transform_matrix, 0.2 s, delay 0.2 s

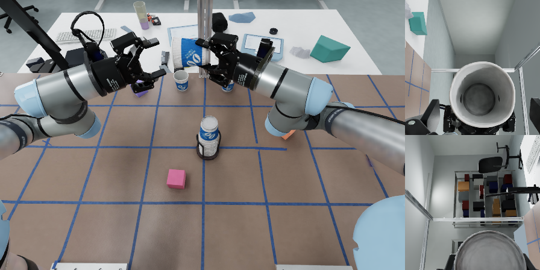R 626 12 429, 50 87 0, -1 0 -100, 61. L 609 110 429, 51 -86 0, 0 0 100, 88. Camera 201 0 734, 49 0 -87, 1 -100 0
right matrix: 0.868 -0.007 0.497 0.626 -0.497 0.001 0.868 0.012 -0.007 -1.000 -0.003 0.429; gripper: 0.061
left matrix: 0.862 -0.001 0.508 0.609 0.508 0.004 -0.862 0.110 -0.001 1.000 0.004 0.429; gripper: 0.088

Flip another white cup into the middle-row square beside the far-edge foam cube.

right matrix: 0.868 -0.007 0.497 0.626 -0.497 0.001 0.868 0.012 -0.006 -1.000 -0.003 0.429
left matrix: 0.861 0.000 0.508 0.636 0.508 0.003 -0.861 0.064 -0.001 1.000 0.003 0.430
